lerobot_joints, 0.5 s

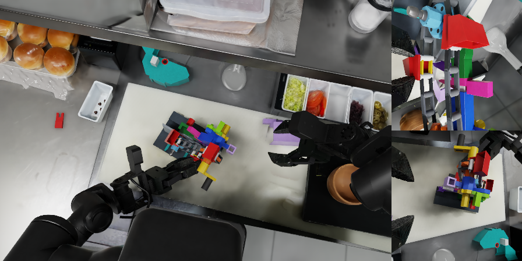R joints -61 -76 58 -133 -41 50 51, 365 -170 282, 5 52 -85, 100 -8 1, 55. L joints 34 27 -14 -125 58 24 -3, 295 23 107, 62 -68 -39, -22 -63 74, 31. Camera 153 -9 1110, 23 6 -97, 23 -97 0
{"right_j1.pos": -61.1, "right_j2.pos": -75.5, "right_j3.pos": 58.4, "right_j4.pos": -133.2, "right_j5.pos": -41.4, "right_j6.pos": 49.8, "right_j7.pos": 51.3, "right_grip.pos": 59, "left_j1.pos": 33.9, "left_j2.pos": 26.9, "left_j3.pos": -13.9, "left_j4.pos": -124.8, "left_j5.pos": 58.2, "left_j6.pos": 23.7, "left_j7.pos": -2.8, "left_grip.pos": 32}

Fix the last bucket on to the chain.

{"right_j1.pos": -61.1, "right_j2.pos": -75.5, "right_j3.pos": 58.4, "right_j4.pos": -133.2, "right_j5.pos": -41.4, "right_j6.pos": 49.8, "right_j7.pos": 51.3, "right_grip.pos": 60, "left_j1.pos": 34.1, "left_j2.pos": 26.9, "left_j3.pos": -13.8, "left_j4.pos": -125.0, "left_j5.pos": 58.2, "left_j6.pos": 23.7, "left_j7.pos": -2.7, "left_grip.pos": 44}
